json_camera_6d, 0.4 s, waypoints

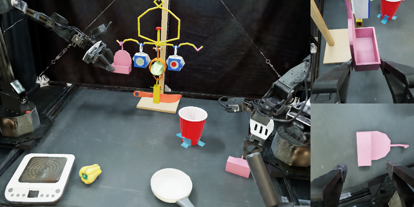R 278 139 872, -27 79 56, 43 -42 80, 62. L -163 -146 1158, 82 56 8, -24 46 -86, 38. Camera 618, 4 -88 -47
{"right": {"position": [0.278, 0.139, 0.872], "rotation": [-0.862, -0.453, 0.227, 0.432, -0.421, 0.798], "gripper": 0.062}, "left": {"position": [-0.163, -0.146, 1.158], "rotation": [0.516, -0.687, -0.512, -0.236, 0.460, -0.856], "gripper": 0.038}}

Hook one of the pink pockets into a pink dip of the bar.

{"right": {"position": [0.278, 0.139, 0.872], "rotation": [-0.863, -0.453, 0.226, 0.430, -0.421, 0.798], "gripper": 0.062}, "left": {"position": [-0.158, -0.141, 1.159], "rotation": [0.515, -0.687, -0.512, -0.237, 0.460, -0.856], "gripper": 0.000}}
